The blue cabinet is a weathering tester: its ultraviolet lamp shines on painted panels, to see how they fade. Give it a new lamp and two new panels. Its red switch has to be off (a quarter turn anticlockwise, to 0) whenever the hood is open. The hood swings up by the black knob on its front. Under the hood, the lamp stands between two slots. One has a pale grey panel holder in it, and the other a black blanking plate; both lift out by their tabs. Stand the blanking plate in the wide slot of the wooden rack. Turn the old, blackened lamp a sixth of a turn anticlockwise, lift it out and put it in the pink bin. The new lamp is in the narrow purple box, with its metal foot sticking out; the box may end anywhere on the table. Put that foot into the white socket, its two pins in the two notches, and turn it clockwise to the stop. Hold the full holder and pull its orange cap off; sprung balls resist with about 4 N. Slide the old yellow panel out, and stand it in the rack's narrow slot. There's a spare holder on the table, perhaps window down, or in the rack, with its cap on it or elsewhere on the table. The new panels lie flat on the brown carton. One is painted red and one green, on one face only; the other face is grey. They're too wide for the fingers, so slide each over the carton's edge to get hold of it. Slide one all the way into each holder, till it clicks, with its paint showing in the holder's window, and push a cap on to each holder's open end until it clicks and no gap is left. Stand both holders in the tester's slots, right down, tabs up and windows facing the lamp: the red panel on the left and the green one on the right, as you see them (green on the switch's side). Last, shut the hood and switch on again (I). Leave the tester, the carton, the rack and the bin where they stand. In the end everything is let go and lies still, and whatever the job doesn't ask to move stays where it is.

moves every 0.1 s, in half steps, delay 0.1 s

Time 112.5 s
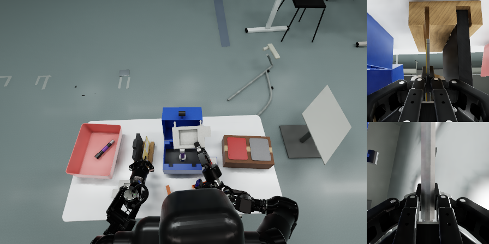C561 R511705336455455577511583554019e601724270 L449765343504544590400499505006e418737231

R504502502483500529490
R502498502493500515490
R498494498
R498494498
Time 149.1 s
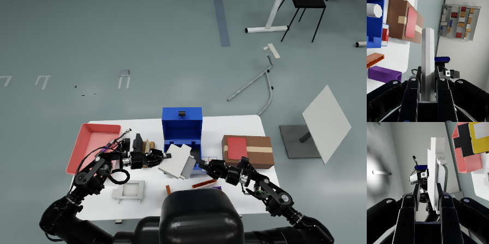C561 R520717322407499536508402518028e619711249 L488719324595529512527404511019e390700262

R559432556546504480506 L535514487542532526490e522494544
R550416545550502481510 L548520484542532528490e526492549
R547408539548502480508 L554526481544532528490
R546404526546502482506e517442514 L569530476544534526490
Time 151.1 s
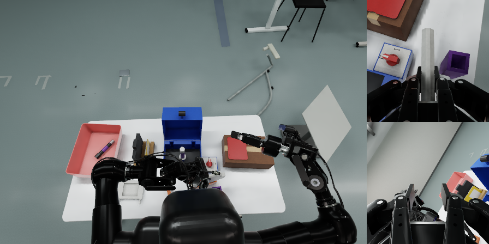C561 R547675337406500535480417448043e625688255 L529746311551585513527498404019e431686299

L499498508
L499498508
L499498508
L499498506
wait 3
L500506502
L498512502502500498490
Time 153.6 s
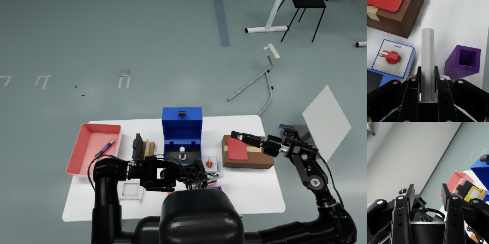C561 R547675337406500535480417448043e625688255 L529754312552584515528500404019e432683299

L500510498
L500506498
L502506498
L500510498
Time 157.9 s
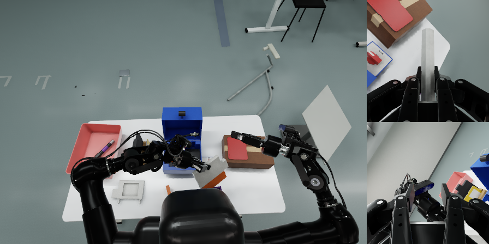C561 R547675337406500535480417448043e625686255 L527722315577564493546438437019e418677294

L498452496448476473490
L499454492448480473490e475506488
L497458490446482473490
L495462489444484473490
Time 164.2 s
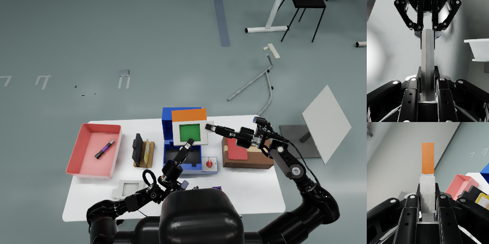C561 R524675345406501535480416450020e618691271 L509683333548447570519584551019e417729267

R500500502500500500510
hold
hold
hold
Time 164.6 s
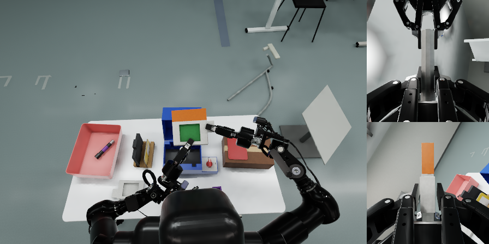C561 R524675345406501535480416450030e619691271 L509683333548447570518584551019e417729267

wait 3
R504498500502510504500
R506498501503518508500
R506500497505518511500
R508498497505518511500
R504500496501510506500
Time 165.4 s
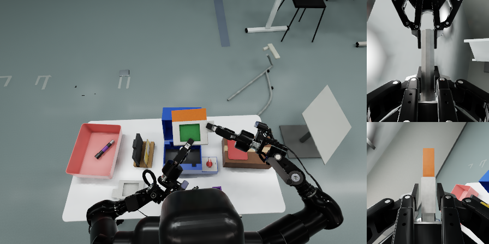C561 R525674346411494546480416449030e620691268 L509683333548447570518584551019e417729267

R500502496
R502500500500502500471
R502500500500502500471
R500498498500500500482
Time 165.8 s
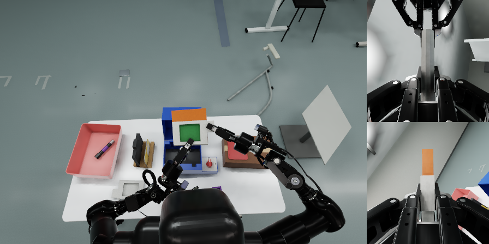C561 R525674345413492549479416450019e621692266 L509683333548447570519584551019e417729267

R500498498500500500482
R500498498500500500482
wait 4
L500500502500500500520
L500502502500500500520
L500502500500500500516
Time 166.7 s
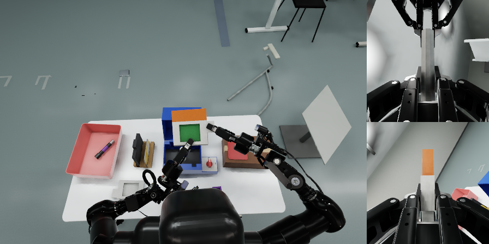C561 R525674345413493549479416450019e621692266 L508683333548446570519584552028e417729267

hold
hold
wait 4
L491510487
L480520474
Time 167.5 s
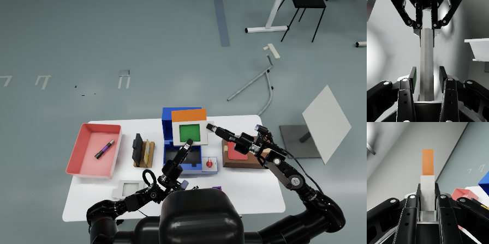C561 R525674345413493549479416450019e621692266 L508684333548446570519584552037e416729266

L478536462507500511500
L478548454516500522500
R499512506497500492490 L494552459529502535500
R497524512494500481490 L509550465540504544500
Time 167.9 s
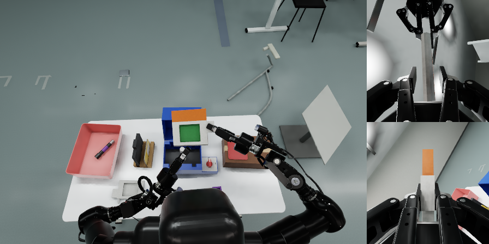C561 R525675345413494549478416450019e621691266 L505690324554445564511580560037e409727261

R492542519487500465490 L513550469546504547506
R490554523482500454490 L515550467546506545506e475472506
R490558525483502448490 L515552467546508545506e479474508
R488562525483502446490 L511552469546508543500
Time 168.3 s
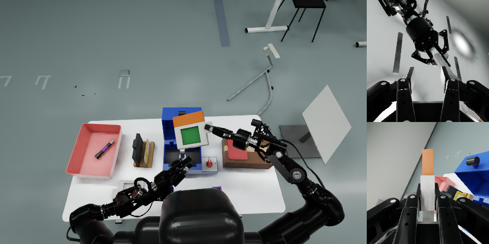C561 R524685350416523549455420460019e618687272 L509700315574448543491556583043e403721262

R488562525481502446490 L509554467548510541500
R488564523481502444490 L507556467550512541500
R484564523483504444490e439400554 L505556468551516539500
R482564520483506444490e422356541 L503556470549518537500
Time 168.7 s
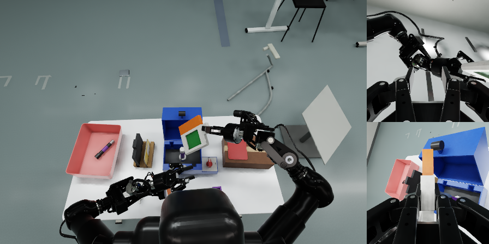C561 R522699354434560544426439473019e609677284 L512712306590461518488519598045e400715265

R488572525486512436490e391340532 L501558472549518535505
R485578527490516431490e347346526 L499558470551520535505
R479574514500524432490e313358506 L497558472551522533505e498454538
R478568504508528432490e283384483 L494556473551522531500e500450540
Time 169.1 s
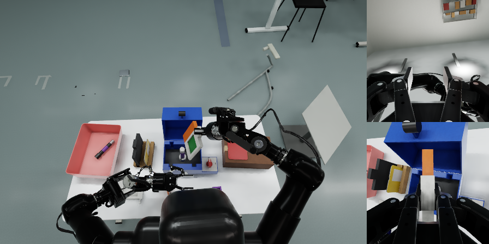C561 R517714357465585540406468486019e588652290 L512725298598484493503481598050e399710270

R490554483515520447490 L491558473551524531500
R501544470520516462490 L486556475551526531500
R504544474510508479490e422482473 L482556476552528529500
R507542493505500488490 L482554474550528527500e505458529
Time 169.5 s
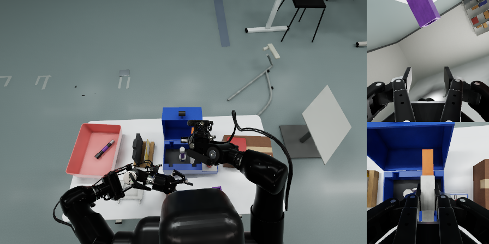C561 R513725353498587550400497500019e558637286 L510739291596513474529449581051e399702276

R514522505503500494490 L478554476548530525505e507456529
R508508501 L472552477550534525505
R506500503e474488479 L467552483550536523506
R506500503e468486477 L463552482548536523500
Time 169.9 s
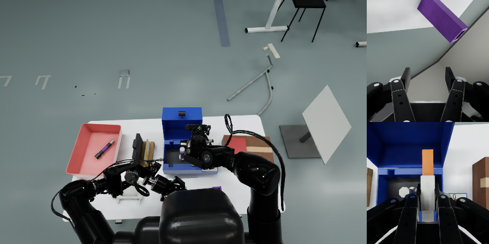C561 R514729352499587550400499500019e552637285 L504752285583542463556433549056e401696280

R509496507505500494490 L457548484546538520500e506464517
R510498505 L451544485544540520500e504458516
R508498503 L438542492542542520505
R506498503 L434538494540544520505
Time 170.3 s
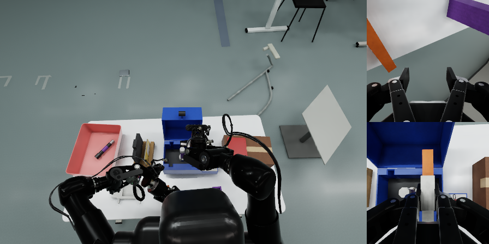C561 R514729352500586551400500500019e549636283 L493764282562567460575434506059e401690282

R506498503e487494489 L426534499540544522505
R506498503e485494489 L422530501538546520500e494460499
R508496505 L411526506536548520500e492454497
R508498503 L403522509534548521500
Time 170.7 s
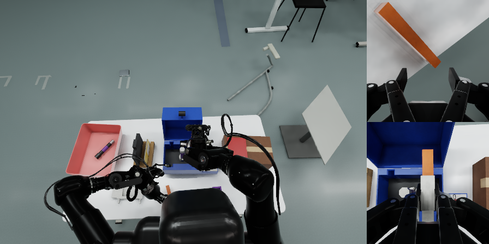C561 R514729352500586551400500500019e547636282 L477772282538586466578451462065e400685281

R506498503 L396516512532548521500
R506498503 L392514512530548521500
R506498503 L390510518526548521500e475466469
R506498503 L390506516520546518500e479456470
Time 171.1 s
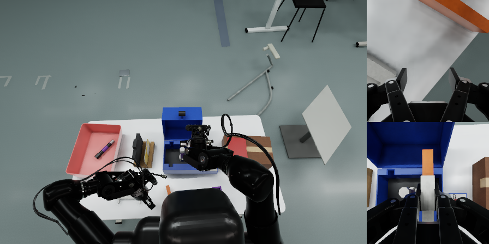C561 R514729352500586551400500500019e547636282 L454777286512597479562476425065e395680277

R506498503 L387500525518544518500
R506498503 L387498525515542515500
R504500502 L387496529513542513500
L387494531511544513500
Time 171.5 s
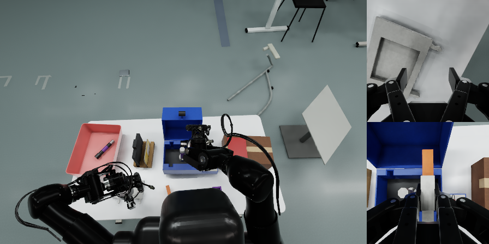C561 R514729352501586551400501500019e547635282 L430777291495599491534493406065e392671271

L390496534509546513500e505450486
L396498534505546511500e509456495
L429512527505530509500
L464528515504512504500
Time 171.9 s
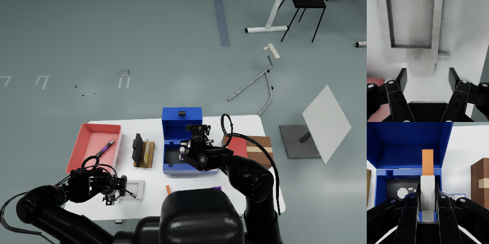C561 R514729352501586551400501500019e547635282 L409778298486599499502499400065e392664268

L488524501
L496508500e509498513
Le507494507
L502498504
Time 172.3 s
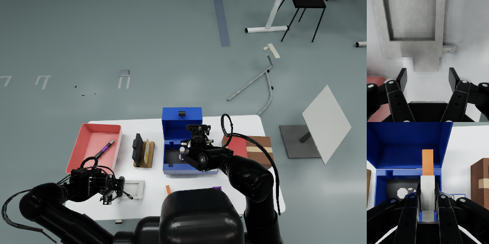C561 R514729352501586551400501500019e547636282 L406781298485599500498500400065e393664270

hold
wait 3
R502506502
R503512506502502500490
R502512504
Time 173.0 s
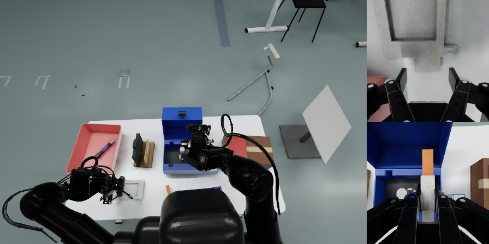C561 R515730353501586552400501500019e547636282 L407781299485599500498500400065e393664270

R500510500
R500508498
R500508498
R500508498
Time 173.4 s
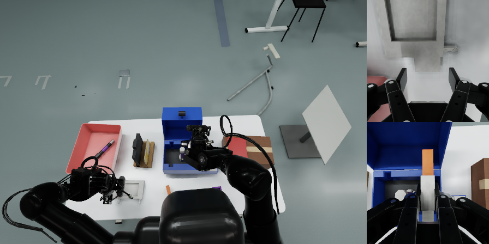C561 R515731353501585552400501501019e546637283 L407781299485599500498500400065e393664270

R500508498
R500508500
R500510500
R500510500
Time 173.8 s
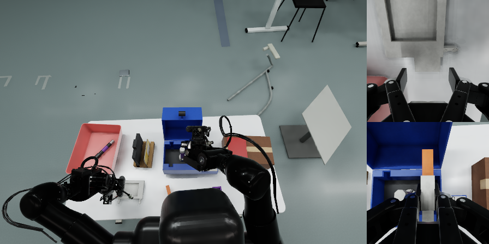C561 R515733353501585552400501501019e546637283 L407781299485599500498500400065e393664270

R500512496
R500500500
R500500500500500500490
hold
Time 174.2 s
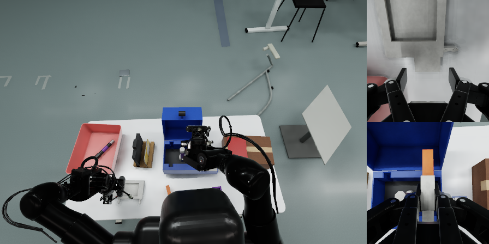C561 R515732354501585553400501501019e546638283 L407781299485599500498500400065e393664270

hold
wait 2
R500494498
R500488498
R500484498
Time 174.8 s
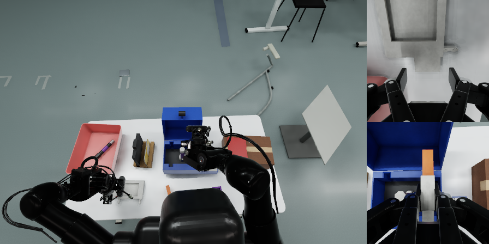C561 R515732354502585553400502501019e546637283 L407781299485599500498500400065e393664270

R498480500
R496486500
R496492502
R498496500
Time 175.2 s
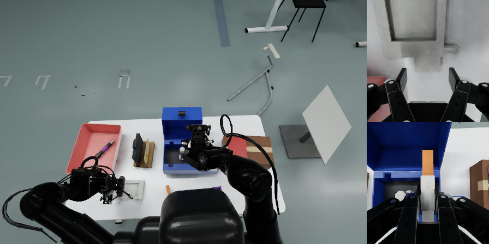C561 R515730354502585553400502501019e546636282 L407781299485599500498500400065e393664270

R498496500
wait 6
R498504496
R499510494
R498510496
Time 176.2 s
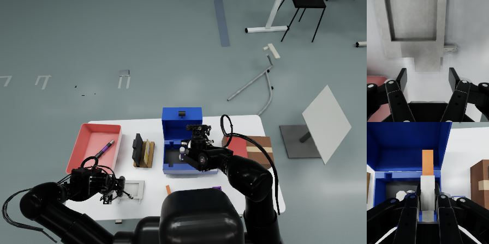C561 R515730353501585553400501501019e547636282 L407781299485599500498500400065e393664270

R498510498
R500512498
R500512498
R500512498
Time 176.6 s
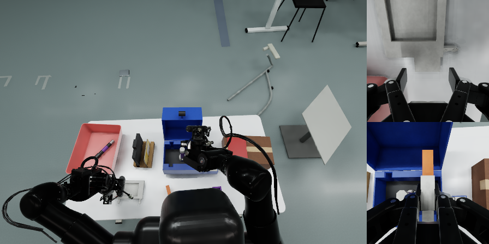C561 R515731353501585553400501501019e546636282 L407781299485599500498500400065e393664270

R502512500
R502512500
R502512500
R502512500
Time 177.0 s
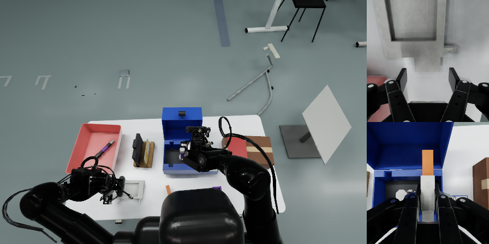C561 R514732353501585553400501501019e546637283 L407781299485599500498500400065e393664270

R502512498
R500500500
R500500500500500500490
hold
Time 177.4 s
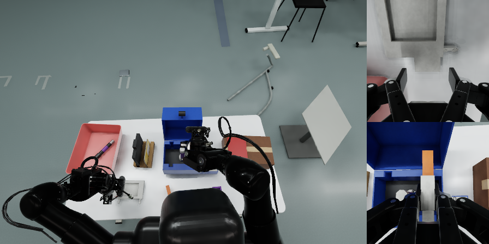C561 R514733353501585553400501501019e546637283 L407781299485599500498500400065e393664270

hold
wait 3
R500494500
R500486500
R500482500
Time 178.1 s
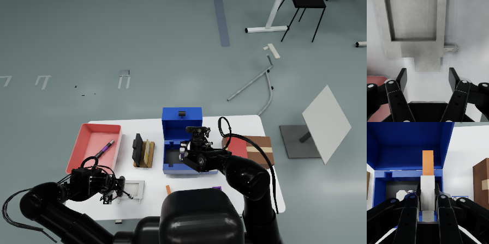C561 R514732353501585553400501501019e546637283 L407781299485599500498500400065e393664270

R500482500
R500488502
R500494502
hold
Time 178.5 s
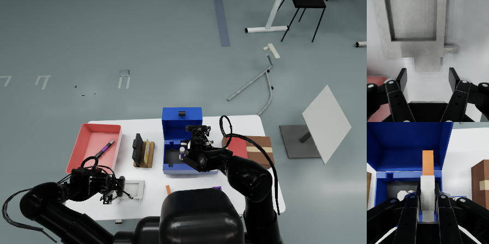C561 R514729353501584553400501501019e546636282 L407781299485599500498500400065e393664270

hold
R504504500
R508508501
R508512501
R506512499
R502510498
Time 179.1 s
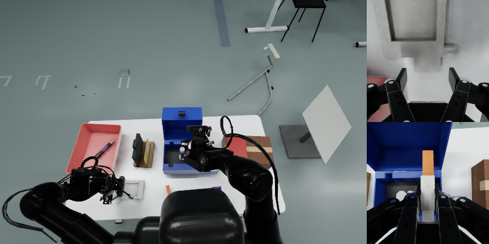C561 R515730353500584554400500501019e547636282 L407781299485599500498500400065e393664270

R502510500
R502512500
R502510500
R502510500
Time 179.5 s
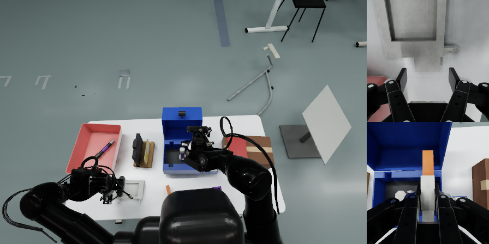C561 R515732353500584554400500501019e546637283 L407781299485599500498500400065e393664270

R502512500
R502512498
R500500500
R500500500500500500490
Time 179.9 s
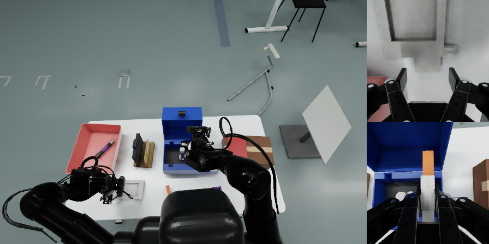C561 R515732354500584554400500501019e546637283 L407781299485599500498500400065e393664270

hold
hold
hold
hold
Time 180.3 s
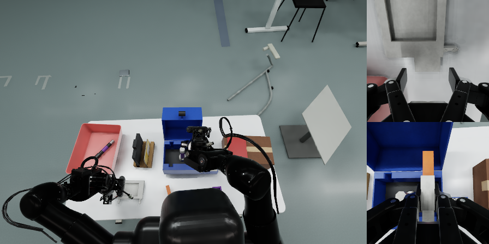C561 R515732354500584554400500501019e546637283 L407781299485599500498500400065e393664270

R500488500
R500476500
R500480502
R498492502
hold
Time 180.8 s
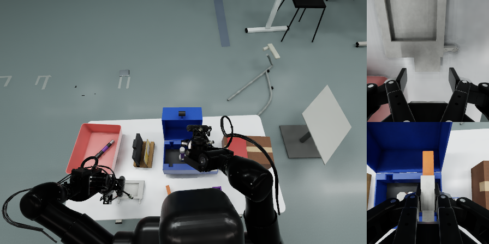C561 R515730354500584554400500501019e547636282 L407781299485599500498500400065e393664270

hold
R496502498
R494508495502498502490
R496510498
R500512496
R500510498
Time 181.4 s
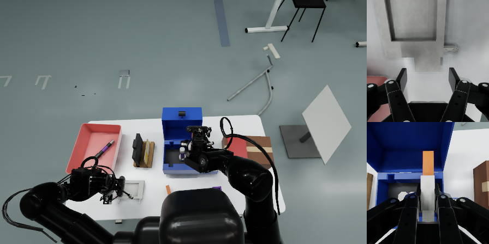C561 R514730354499583555400499500019e547636282 L407781299485599500498500400065e393664270

R502512498
R502512498
R502512498
R502510498
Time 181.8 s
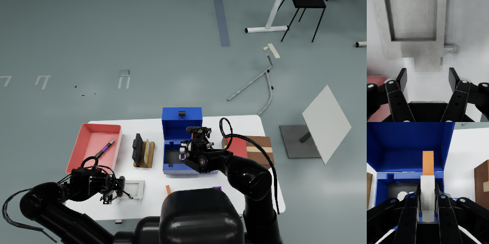C561 R514732354499583555400498500019e546637283 L407781299485599500498500400065e393664270

R502510498
R502512498
R502516498
R500500500500500500490
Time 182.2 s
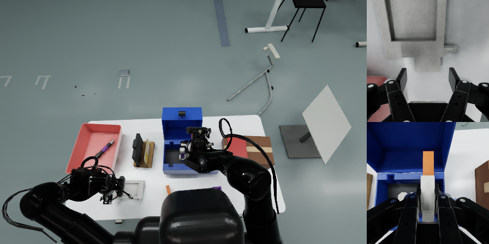C561 R514732354499583556400498500019e546637283 L407781299485599500498500400065e393664270

R500500500
hold
hold
hold
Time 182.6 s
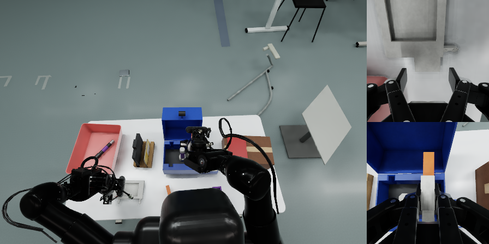C561 R513732354498583556400498500019e546637283 L407781299485599500498500400065e393664270

hold
R502492498
R500482498
R500484500
R498488504
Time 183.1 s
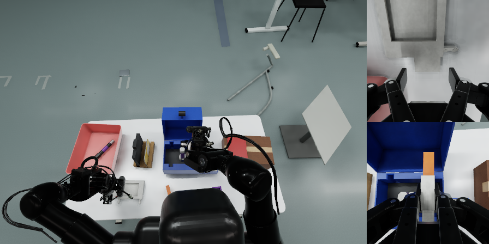C561 R514731354499583555400499500019e546636282 L407781299485599500498500400065e393664270

R498494502
R498494502
R498496502
R498496502
R498496502
R498496502
R498496502
R498496502
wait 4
Re525506516
Re547516533
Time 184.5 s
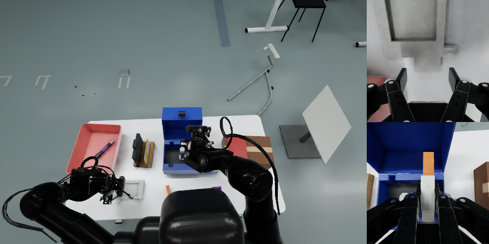C561 R514729354499583556400499500019e548636283 L407781299485599500498500400065e393664270

R498504498e549520535
R498506496
R498506496
R500504498
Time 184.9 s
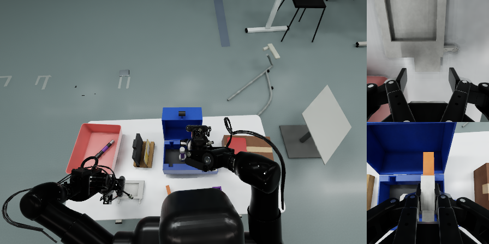C561 R513729354499583556400498500019e554639287 L407781299485599500498500400065e393664270

R502504498
R502504498
R500504498
R500504498
R500504496
R500504496
R502506496
R502506498
R500504498
R500504498
R500504498
R500504496
R500504496
R500504498
R500504498
R500504496
R502504496
R502504496
R500504498
R500504498
R500504498
R500504498
R503506494502500500490
R505510490
R507510489500498498490
R509506493e476484478
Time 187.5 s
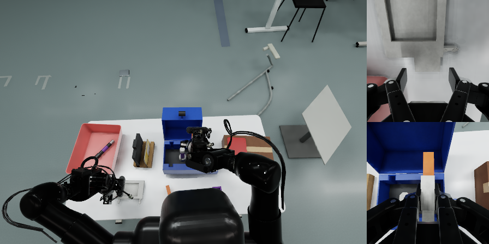C561 R514730353498582557400498500019e554639287 L407781299485599500498500400065e393664270

R507506495e470484477
R506504499
R504506498
R502508498
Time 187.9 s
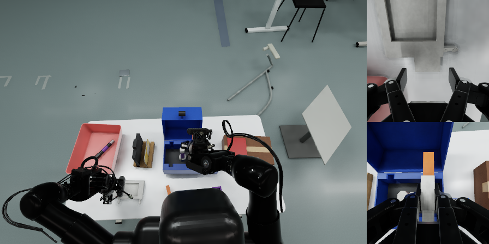C561 R514731353498582557400498500019e551637284 L407781299485599500498500400065e393664270

R502506498
R502506498e490498495
R502506498e490498495
hold
